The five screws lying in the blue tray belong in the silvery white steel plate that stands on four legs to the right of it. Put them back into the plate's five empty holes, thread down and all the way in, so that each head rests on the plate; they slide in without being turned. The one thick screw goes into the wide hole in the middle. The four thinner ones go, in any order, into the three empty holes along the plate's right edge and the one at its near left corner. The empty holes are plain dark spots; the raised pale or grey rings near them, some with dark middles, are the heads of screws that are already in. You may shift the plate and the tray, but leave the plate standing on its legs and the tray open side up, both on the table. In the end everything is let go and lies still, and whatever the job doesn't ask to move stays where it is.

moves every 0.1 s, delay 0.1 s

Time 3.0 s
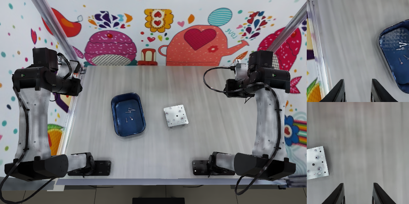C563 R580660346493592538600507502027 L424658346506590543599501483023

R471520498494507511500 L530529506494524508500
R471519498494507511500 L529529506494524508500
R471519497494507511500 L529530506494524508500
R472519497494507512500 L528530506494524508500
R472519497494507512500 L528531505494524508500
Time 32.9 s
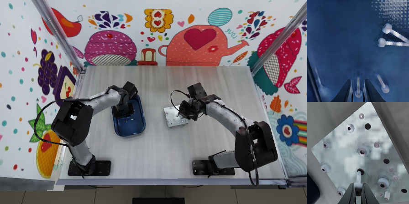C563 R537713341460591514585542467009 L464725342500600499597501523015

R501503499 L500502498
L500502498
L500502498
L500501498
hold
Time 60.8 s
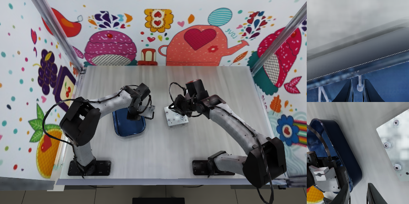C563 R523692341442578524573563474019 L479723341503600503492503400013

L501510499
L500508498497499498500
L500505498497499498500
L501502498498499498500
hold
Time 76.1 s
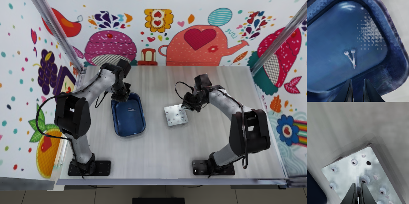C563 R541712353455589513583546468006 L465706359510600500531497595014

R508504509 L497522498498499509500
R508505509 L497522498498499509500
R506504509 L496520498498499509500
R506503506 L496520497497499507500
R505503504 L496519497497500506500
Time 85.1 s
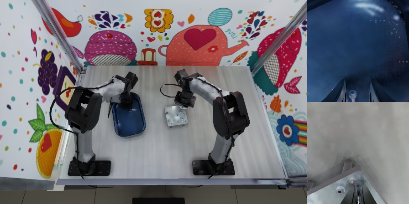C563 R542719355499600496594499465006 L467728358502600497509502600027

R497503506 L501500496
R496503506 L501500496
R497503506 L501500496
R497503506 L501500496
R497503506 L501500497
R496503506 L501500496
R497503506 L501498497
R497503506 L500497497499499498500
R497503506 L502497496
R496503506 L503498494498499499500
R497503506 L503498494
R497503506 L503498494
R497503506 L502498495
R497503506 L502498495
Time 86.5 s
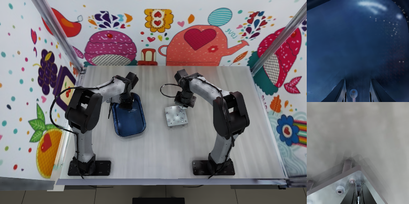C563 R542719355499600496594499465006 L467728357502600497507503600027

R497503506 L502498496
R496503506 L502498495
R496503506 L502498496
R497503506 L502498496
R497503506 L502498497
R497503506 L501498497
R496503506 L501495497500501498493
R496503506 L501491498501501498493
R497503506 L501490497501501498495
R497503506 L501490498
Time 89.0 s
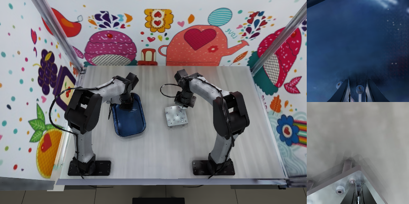C563 R542719355499600496594499465006 L468728355503600496507504600020

R497503506 L510499501503501501500
R497503506 L511499502504500501500
R497503505 L508498505505499502500
R497503506 L507498506505498503500
R497503505 L505498506504498503500
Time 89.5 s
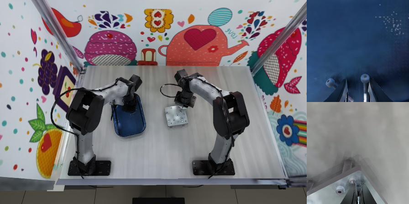C563 R542719355499600496594499465006 L472728354504600497510503599023

R497503505 L504498506504498503500
R497503505 L503498508505498503500
R497503505 L503498509505498503500
R497503505 L502498508505498503500
R497503505 L501498509505498503500
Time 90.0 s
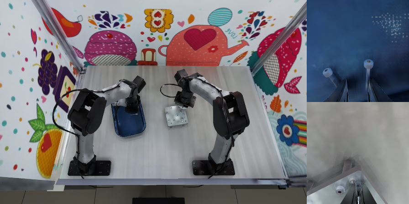C563 R542719355500600496594499465006 L476728353504600498511502599023

R497503506 L499498509505498503500
R497503505 L497498509504498504500
R497503505 L495498509504498504500
R497503505 L495497509504498504500
R497503506 L495497509504498504500
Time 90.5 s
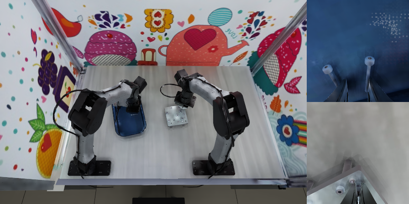C563 R542719355500600496594499465006 L478728352505600499510501599023

R497503505 L495497509504498504500
R497503505 L495497509504499503500
R497503505 L497497508503499502500
R497503505 L499497507
R497503505 L500497506
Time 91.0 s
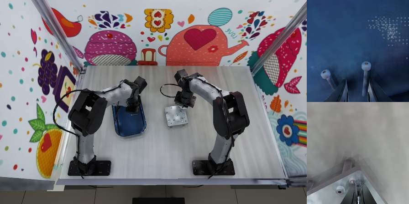C563 R542719355500600496594499465006 L476728353501600501509499600023

R497503505 L501498504
R497503505 L500499502
R497503505
R497503505
R497503505 L501501502500503500493
R497503505 L501502502501505500493
R497503505 L501505501500505500500
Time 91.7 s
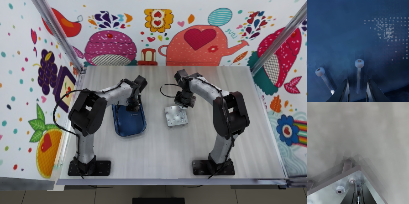C563 R542719355500600496594499465006 L477727355501600503509497600019

R497503505 L499506500499504501500
R497503505 L498506498499503501500
R497503505 L499504499
R497503505 L499504498499503500483
R497503505 L499504498499502500483
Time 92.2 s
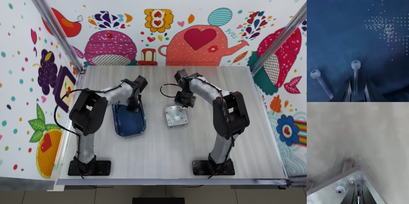C563 R542719355500600496594499465006 L477728356502600503511497599010

R497503505 L499503497
R497503505 L499503497
R497503505 L499503497
R497503505 L499503497
R497503505 L499503497
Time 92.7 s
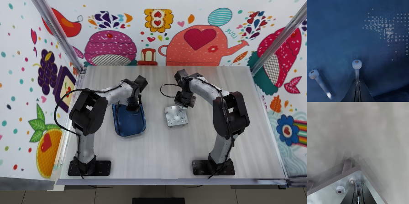C563 R542719355500600496594499465006 L477728356502600503512497599002

R497503505 L499503497
R497503505 L499503497
R497503505 L499503497
R496503505 L499503497
R497503505 L499503497
R497503505 L499503497
R497503505 L499503497
R497503505 L499503498
R497503505502501500514 L499493497497504502498
R497503505502501500509 L499483497495508503498
R496497505502500501505 L500471500497516502498
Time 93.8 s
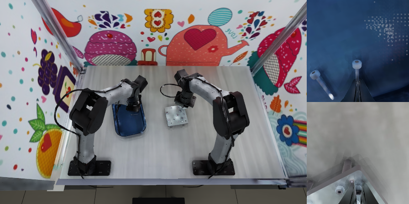C563 R542719355500600496594499465012 L476728354500600500515500599002

R495490504503500503500 L505460509502521498498
R491481502504500507506 L507464513504541496498
R487471500506500512506 L507471513505558495498
R482464497507500516500 L506477511504572494498
R478458495509500519500 L506478509504579495498
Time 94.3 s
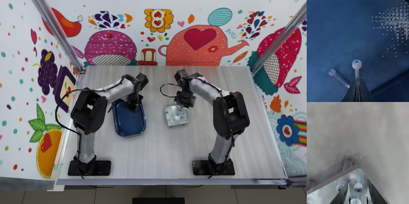C563 R541718355497600498593502465020 L476724353497600495554506584002

R474460493509500520500 L506478510504582494498
R472463490507500520500 L506478510504583494498
R469466487506500520500 L506479510504584494498
R466467486507500520500 L505479510504585495498
R466469485507500520500 L505479511504585495498
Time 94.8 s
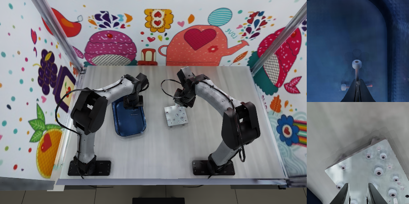C563 R534707353478597507591523465020 L476724353497600495600503501002

R466469484506500520500 L505479511504585494498
R466471484505499520500 L506479511504585494498
R466472483505499520500 L505479511505585494498
R465473483505499519500 L506474511505566488498
R465474482505499519500 L506469510504547483498
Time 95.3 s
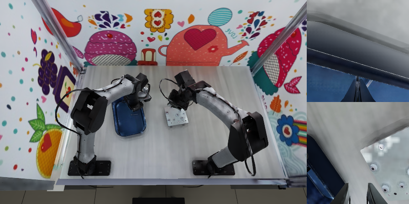C563 R522701350459590516584544468020 L476723352497600494553497415002

R465475483505500519500 L507462509503532478498
R467477482504500519500 L509456508503524475498
R467478482504500519500 L512451506504521472498
R467479483503499519500 L513449505505519471498
R467481483503499518500 L513450503506518470498
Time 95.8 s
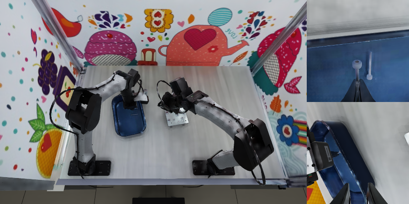C563 R509697346442578524573563473020 L474720352515598485517483403002

R467483484503499518500 L513451501506518470498
R467486485503499518500 L511454496507517470498
R468487486503499517500 L510458492508517469498
R472492488501499512500 L508463490510518475498
R476498491499499506500 L507468490512518482498
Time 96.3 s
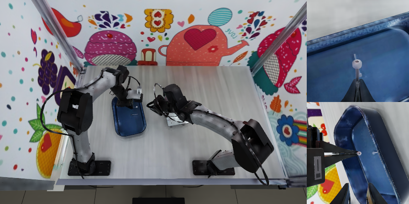C563 R495694344426561529558579479020 L474712350540589478493480402002

R480502494498499503500 L507472492513516487498
R487497497 L506474496511511490498
R487491500502500503500 L505475499511510491498
R486488502503500504500 L504477500511510492498
R485489502503499504500 L504477500511510492498
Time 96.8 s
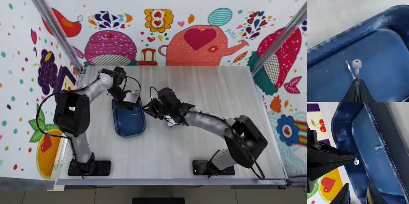C563 R490698342426562526557579476020 L474711346545586476474487404002

R485487503503499504500 L504476500511509493498
R486484504503499504500 L504476501510507493498
R485482504504499505500 L504477501509505494498
R484483505504499505500 L504477502508503494498
R486483503504499505500 L504477502507501495498
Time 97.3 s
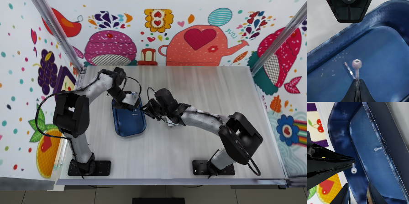C563 R487701342426562526558578476020 L474710346545586476465492407002

R489482503504499505500 L504477503506500495498
R491480503504499505500 L504477503506500495498
R491481502504499504500 L504481503505500495498
R491481502504499504500 L503487502503500497498
R491481502503499504500 L501494502
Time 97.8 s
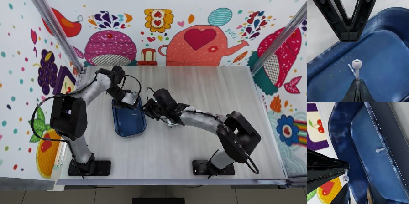C563 R486701343426562527557578476020 L475706346548585480463498407002

R493484502503499504500 L500497502
R496488501502499503500 L500497503
R498492499 L500497503
R499493499 L500498503
R499494499
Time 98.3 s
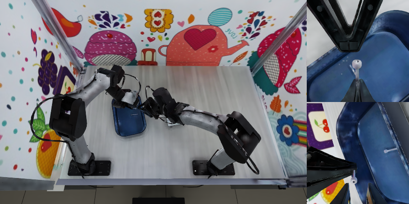C563 R484698343425560528556580478020 L475705346549585480464499407002

R499494499
R500495500
R500496500
hold
hold
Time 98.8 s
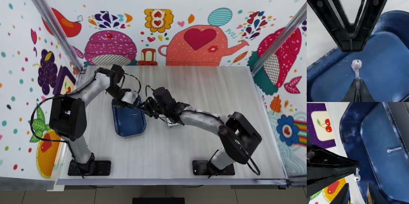C563 R484697343424559528555581479020 L475704346549585480464499407002

hold
R496503500
R493505500501499501500
R491507500
R492513500
R493518500499499499500
R493520501
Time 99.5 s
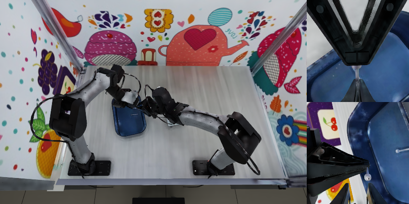C563 R481695344422555529552584482020 L475704346549585480464499407002

R496520500498499498500
R497521499497499497500
R497520500498499497500
R497518499498500498500
R498516499498500498500
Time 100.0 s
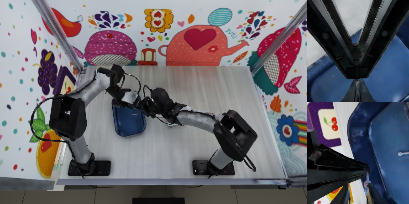C563 R480696344421554529551584483020 L475704346549585480464499407002

R499516498498500497500
R501517499497500497500
R501517499497500497500
R501517499497500497500
R501514499498500497500
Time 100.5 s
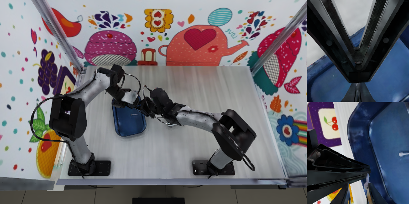C563 R479697344421554528551584483020 L475704346549585480464499407002

R501509499
R501505499 L502500499
R501503499 L502500499
R501503499 L502500499
R501502499
R501502499
R501502499
R501502499
R501502500
R501502500
R501502500
R501502500
R501502500
R501502500
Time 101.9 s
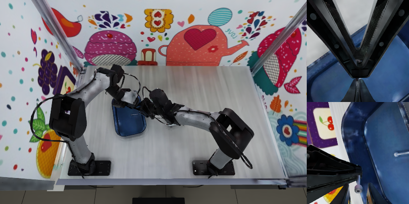C563 R479700344422556528553583482020 L475704347549585480464499407002

hold
R501501500500500500481
R501501500500500500481
R501501500500500500495
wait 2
L500501500500500500514
L500501500500500500512
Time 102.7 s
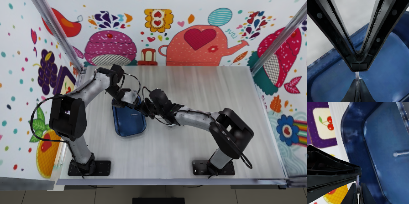C563 R479700344422556528553583482006 L475704347549585480464499407004

L500501500500500500508
R499497501
R499497501
R499497501
R511494499500500499496 L497498500499498500500
R524491497499500498496 L495495501498496501500
R536488494499500496496 L494492502498495504500
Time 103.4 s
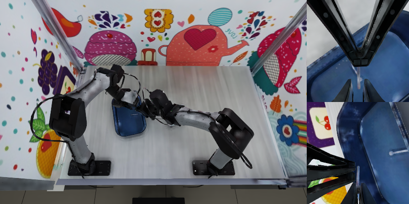C563 R481702343423559526555581480006 L475704346549585480464499407014

R541480496501500497496 L493489504499493507500
R542479496501499496496 L491487507500492509500
R528484497502498498496 L491491506501493509500
R528488497502497498496 L496494506502493510500
R534492494500497496496 L500497504502493511500
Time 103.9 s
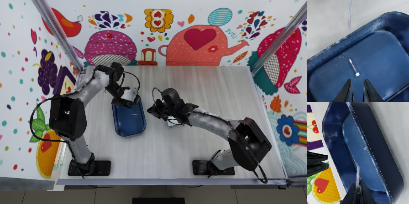C563 R496700341429566525561575476006 L473702347545587481471494404014

R543492494499498494496 L504497504502492512500
R527488497502498498496 L502496504502494510500
R526489497503497499496 L501499504503493511500
R533494494500497496496 L501503505503492511500
R542496494499498494496 L503506502503491513500
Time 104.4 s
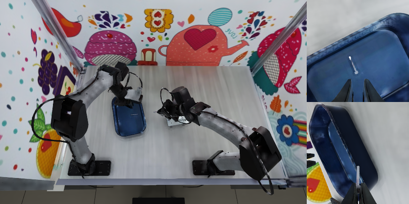C563 R510700339436573523568568472006 L475702347537591483479490403014

R527492497502497498496 L500505503503493510500
R526493497503496498496 L498507502502492511500
R532496494501496496496 L497510502502492512500
R540498494500497495496 L499512501502491513500
R526495497502497498496 L498511501502493510500
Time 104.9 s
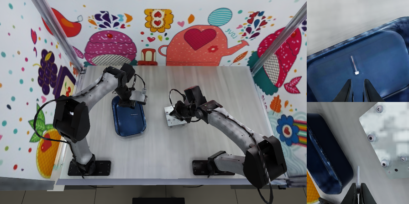C563 R526701337443580519574560468006 L478704347529595488488491401014

R525497497503496497496 L496514500501492511500
R530501495501496496496 L494517499501492512500
R536503495501497495496 L495519498501492513500
R525500497502497497496 L494517499500493512500
R520501497502496497496 L493517499500492512500
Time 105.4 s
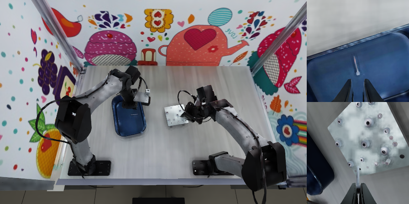C563 R539703335450585517578552466006 L479706348521597493497493400014

R518503497501497496496 L493517500501492512500
R518505497501497496496 L493515500501493512500
R516505497501498495496 L493515499501494511500
R514506497500498495496 L493514499501494510500
R510504498500499497496 L493512499501496508500
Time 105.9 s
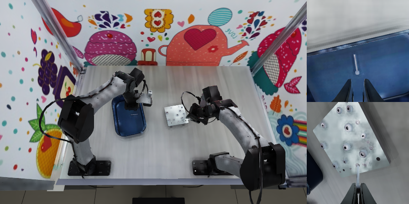C563 R545705334454587515582548468006 L479709348513599495505495400014

R508505498 L493511499501496509500
R507507498 L492511499501495510500
R507509498 L493512499501494511500
R507509499 L493511500502494511500
R506507499 L493510500502494511500
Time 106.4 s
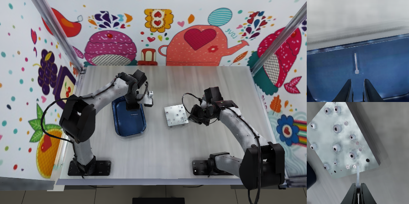C563 R548708334456589515583546468006 L479710347508600497511497401014

R504504500 L493508501502496509500
R502502500 L493507501501497507500
L493505501501498506500
L494505501501499505500
L494505501501500505500
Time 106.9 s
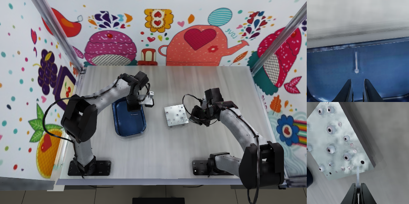C563 R549709333456589514583546468006 L479711347503600499516498401014

L495505500500500504500
L496503500
L498502500
hold
hold
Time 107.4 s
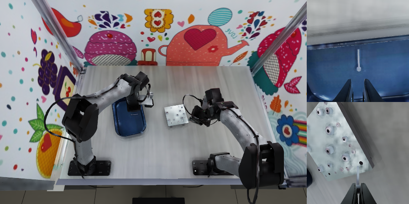C563 R549709333456589515583546468006 L478712348500600500516500401014

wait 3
R500499503501500499496 L500512499
R501499504 L500521498
R501499505502500499496 L498523497
R501500504 L498521496
R502500503 L499517499
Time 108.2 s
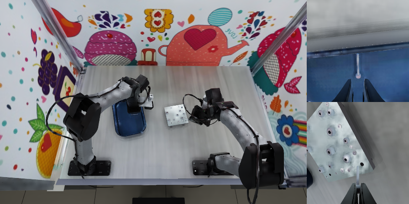C563 R549709334456588516583547469006 L477718347499600499516499401014

R502501501 L499516499
R502501501 L499515498
R501501501 L499510498
R501503500499501498496 L499508499
R501504500 L500508500
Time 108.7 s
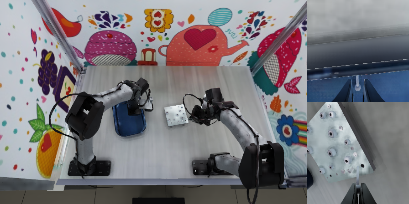C563 R549709335456588516583547469006 L477723347499600499516499401014

R501505500498501498496 L500510499
R501504499497501499496 L499508498
R501505499497501499496 L499505498
R501505498497500499496 L499503500
R501505498497500499496 L500502500
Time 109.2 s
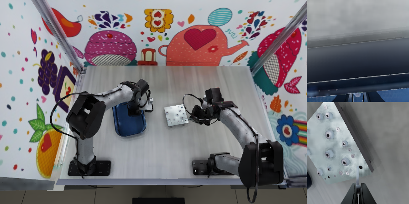C563 R550710335457589516583546469006 L477726347499600499516499401014

R501505498497501498496
R501504498497501498496
R501503498
R501503499
R501503499
R501503499
R501502499
R501502499
R501502499
R501502497498500500496 L499502500500499501500
R501502496497500500496 L498504500
R500502496497500500496 L498506500
